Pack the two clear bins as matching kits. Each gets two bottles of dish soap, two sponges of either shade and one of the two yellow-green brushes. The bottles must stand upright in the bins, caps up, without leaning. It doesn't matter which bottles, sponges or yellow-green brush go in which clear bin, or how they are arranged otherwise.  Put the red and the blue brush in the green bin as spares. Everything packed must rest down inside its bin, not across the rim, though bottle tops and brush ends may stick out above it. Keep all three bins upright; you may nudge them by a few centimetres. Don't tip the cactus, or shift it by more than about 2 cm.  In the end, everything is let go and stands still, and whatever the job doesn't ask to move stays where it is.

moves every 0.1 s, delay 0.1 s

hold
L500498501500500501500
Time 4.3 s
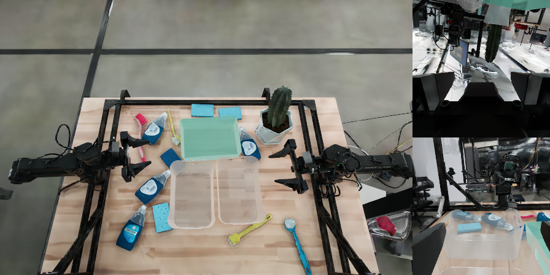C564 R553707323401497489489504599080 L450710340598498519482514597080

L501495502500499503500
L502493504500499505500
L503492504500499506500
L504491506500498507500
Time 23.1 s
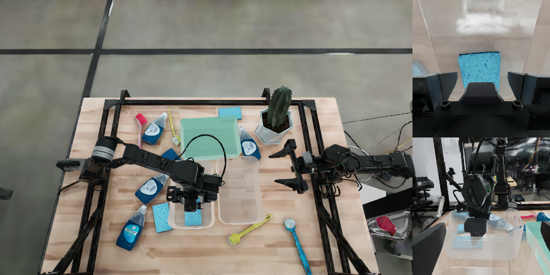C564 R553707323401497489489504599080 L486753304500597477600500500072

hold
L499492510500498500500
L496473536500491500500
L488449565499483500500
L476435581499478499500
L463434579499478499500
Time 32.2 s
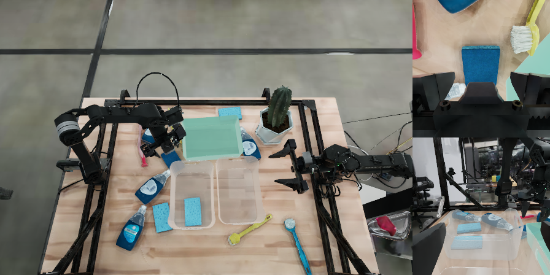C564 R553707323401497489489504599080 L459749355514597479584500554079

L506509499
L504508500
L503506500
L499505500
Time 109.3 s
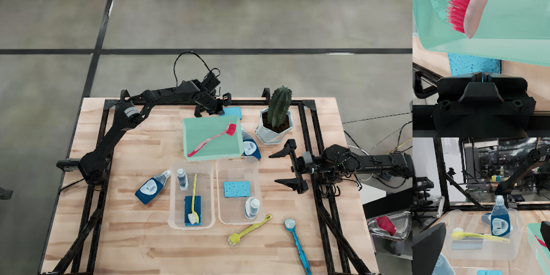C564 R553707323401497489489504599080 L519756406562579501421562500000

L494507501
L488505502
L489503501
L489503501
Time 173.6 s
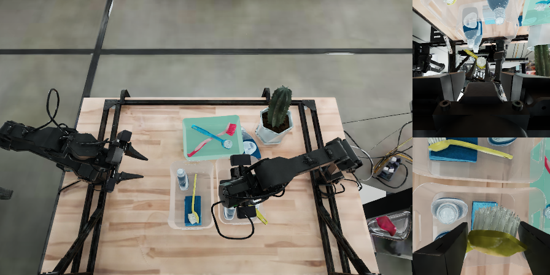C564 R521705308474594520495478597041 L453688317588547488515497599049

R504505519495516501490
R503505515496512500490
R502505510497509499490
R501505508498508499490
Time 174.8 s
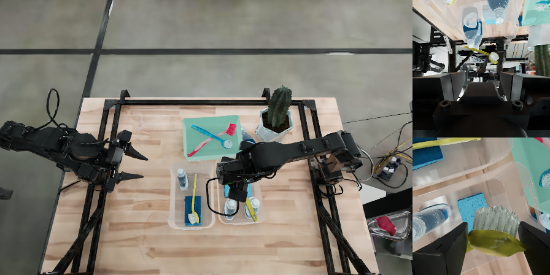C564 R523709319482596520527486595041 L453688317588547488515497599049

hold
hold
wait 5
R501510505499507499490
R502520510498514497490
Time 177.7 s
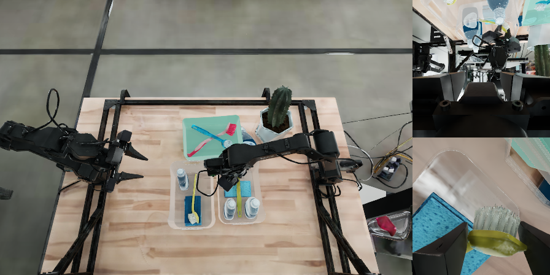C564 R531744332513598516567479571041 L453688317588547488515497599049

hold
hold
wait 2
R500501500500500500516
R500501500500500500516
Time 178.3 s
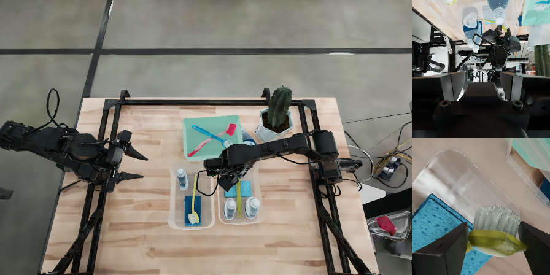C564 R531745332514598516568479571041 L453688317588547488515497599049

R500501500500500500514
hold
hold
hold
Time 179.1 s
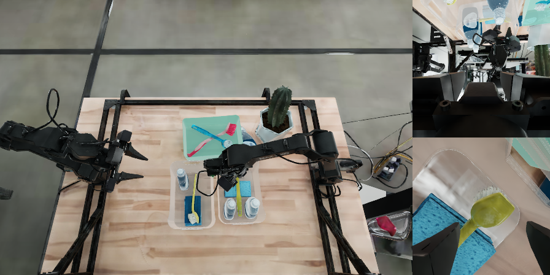C564 R531745332514598516568479571055 L453688317588547488515497599049

hold
R501483503500502501500
R502466505499504502500
R506464513499511505500
R510472519499516507500
R512483522499518507524
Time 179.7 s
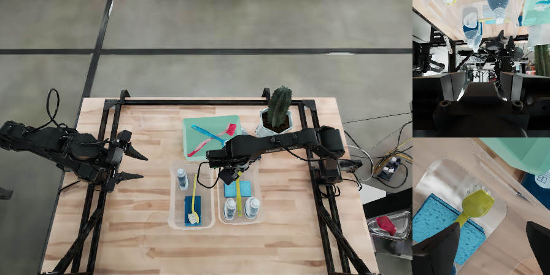C564 R532734335511598514575482564055 L453688317588547488515497599049

R512489520499518507524
R508495512499511504515
R507498511499510504500
R508499511499510505500
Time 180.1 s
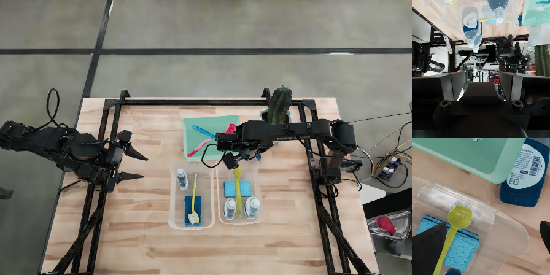C564 R536730342506599512587489547078 L453688317588547488515497599049

R509499512499511505500
R505498507500507503500
R504500505500506502500
R504501505499505502500
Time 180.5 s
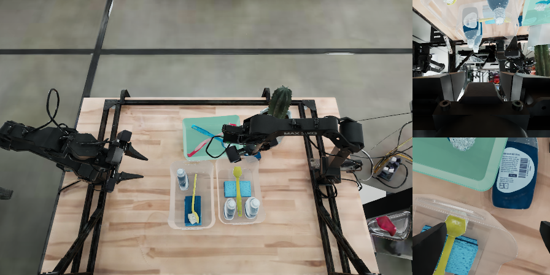C564 R539730346502599510593494537079 L453688317588547488515497599049

R504501505499505502500
R504501505500505502500
R504501504500504502500
R503501504500504502500
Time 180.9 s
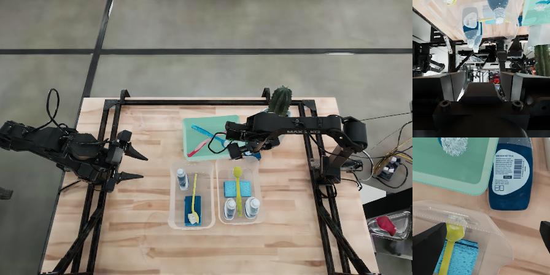C564 R540730347500600510595497531079 L453688317588547488515497599049

R503500504500504502500
R503501503500504501500
R501500502
hold
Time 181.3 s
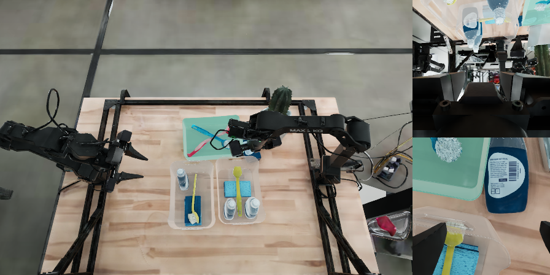C564 R541730349499600510597499525079 L453688317588547488515497599049

hold
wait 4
R506510507499507503500
R510520513499513506500
R509528510499511504500
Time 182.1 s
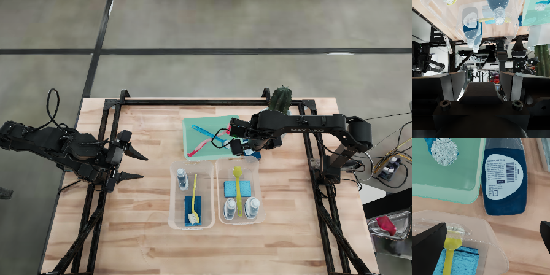C564 R542731350498600510597500522079 L453688317588547488515497599049

R505528504500505502500
R502517496
R501506490
R500500487
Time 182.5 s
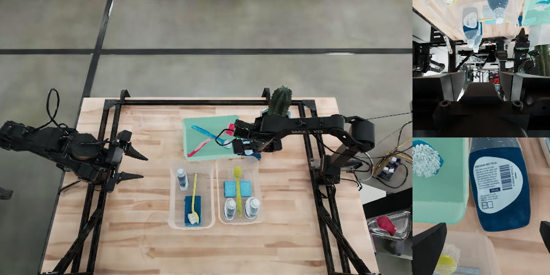C564 R544741351494599510599505512079 L453688317588547488515497599049

R501500487
R500500487
R501501487
R501501487
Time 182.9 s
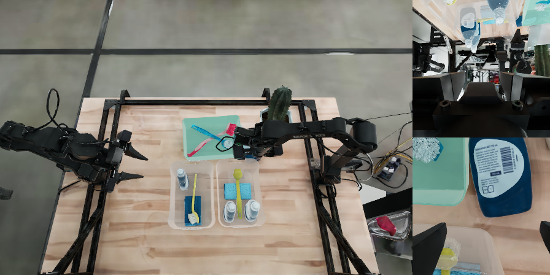C564 R544741347494599510599505511079 L453688317588547488515497599049

R502501488
R506501503506500502500
R511502516512500503500
R512502523516501504500
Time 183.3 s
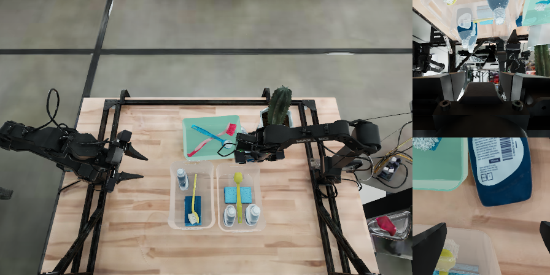C564 R545741344493599512599506511079 L453688317588547488515497599049

R511501523516502505500
R510507522516502505500
R509513522516502504500
R505517517512501503500
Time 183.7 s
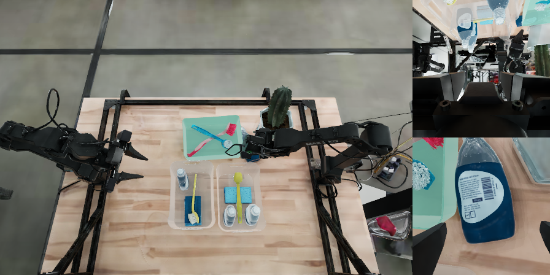C564 R550743354487592536599510511079 L453688317588547488515497599049

R503518512507501502500
R496511505503500501500
R491504502
R487499500
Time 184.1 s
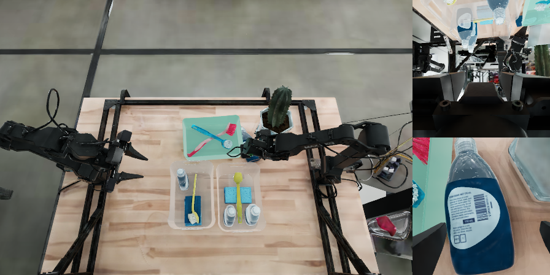C564 R550748358485588545599511512079 L453688317588547488515497599049

R487499500
R488500500
R490500500
R493500500
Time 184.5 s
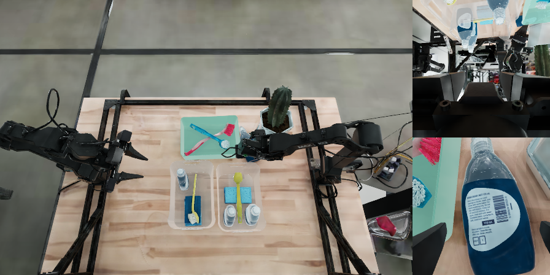C564 R545748358485588544599511512079 L453688317588547488515497599049

R499501501
R503501501
R505501501
R505501501
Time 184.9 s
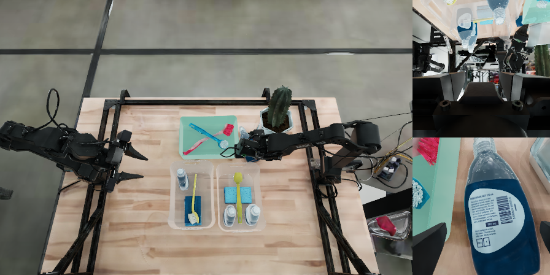C564 R545749359485588545599511512079 L453688317588547488515497599049

R505502502
R505502501
R502501501
hold
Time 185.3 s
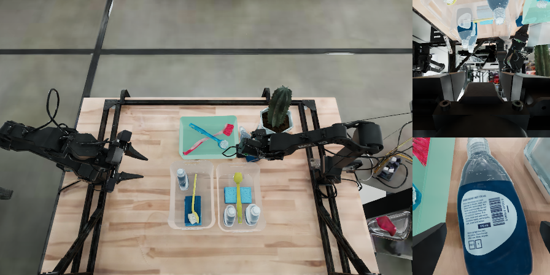C564 R546749359485588545599511512079 L453688317588547488515497599049

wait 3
R500505499498500499500
R500510499496500499500
R500513499497500499500
R500512500
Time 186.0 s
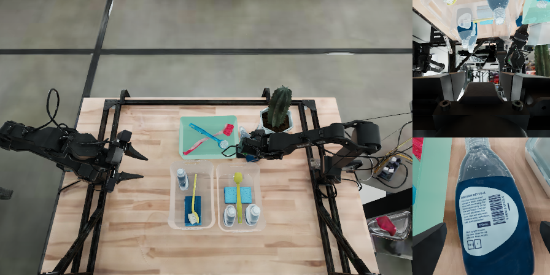C564 R546752359485590542599511511079 L453688317588547488515497599049

R500508500
R500506500
R500506500
R500506500
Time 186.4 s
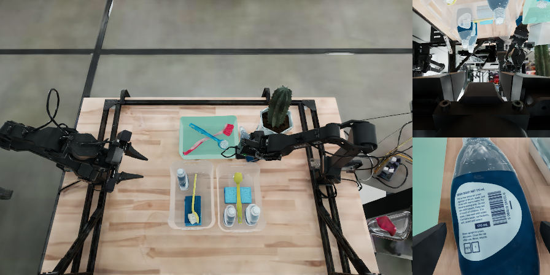C564 R546755359486590541599511511079 L453688317588547488515497599049

R501506501
R501506500
R501506500
R501506500
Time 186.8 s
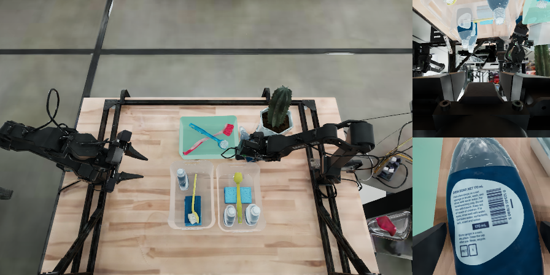C564 R546757359485590541599511511079 L453688317588547488515497599049

R500503500500500500460
R500501500500500500460
R501500500500500500460
R501500500500500500460
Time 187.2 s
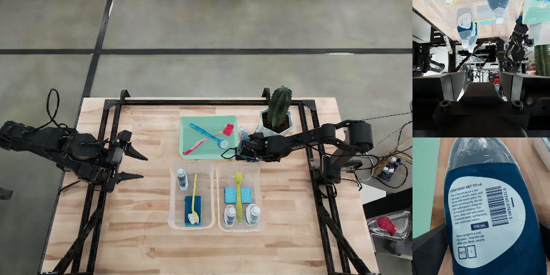C564 R546758359485590541599511511072 L453688317588547488515497599049

R500500500500500500460
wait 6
R501492500
R501484500
R502473497500498500490
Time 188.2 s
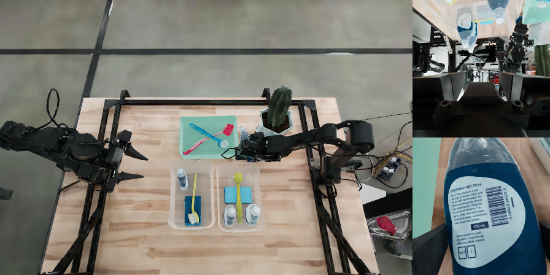C564 R547756359486590541599511511072 L453688317588547488515497599049

R503467494500496500490
R507466489500493500490
R510468486500492500490
R514473481500489500490
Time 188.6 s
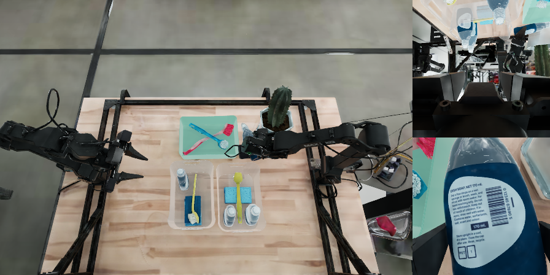C564 R548744356483590540598511518072 L453688317588547488515497599049

R518477478500488500490
R523484477500488500490
R527488478500490500490
R530495480500492500490
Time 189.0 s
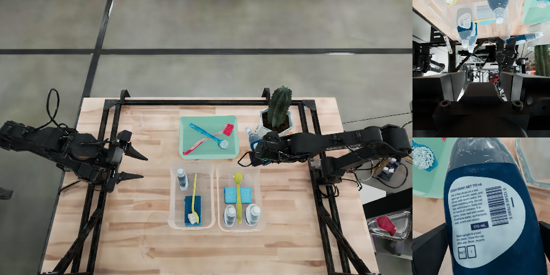C564 R556735347477590537594511533072 L453688317588547488515497599049

R531499481500494500490
R530506480500499500490
R528509478500502500490
R523513475500507500490
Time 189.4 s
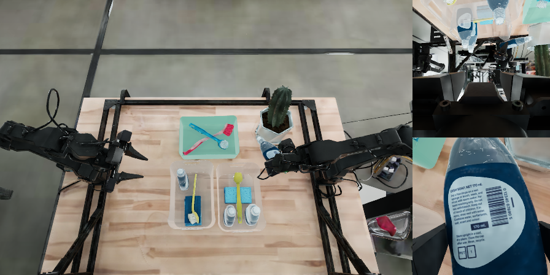C564 R568735339474590535592511539072 L453688317588547488515497599049

R518516473500510500490
R513518471500513500490
R510519470500515500490
R507520470500517501490
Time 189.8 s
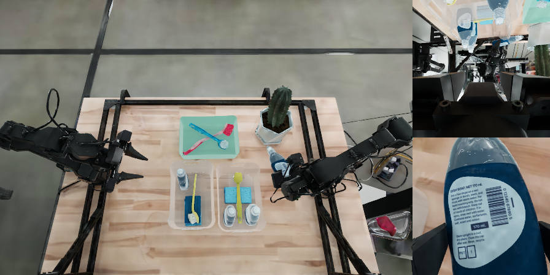C564 R575742328480590539596510525072 L453688317588547488515497599049

R505520471500517501490
R503513482500511500490
R503511485500509500490
R502512485500509500490
